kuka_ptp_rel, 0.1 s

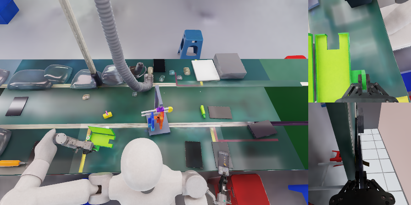R joints -65 10 31 -84 -61 -23 -55, 92 -536 11, 94 -35 0, 0 -1 100, 7. L joints -18 113 39 -106 -43 -26 -69, 253 355 153, 0 -55 -84, -97 20 -13, 8. Camera -97 -16 1244, 55 -3 -84, -4 -100 2

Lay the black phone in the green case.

R: GRIP(0.0)
L: GRIP(0.0)
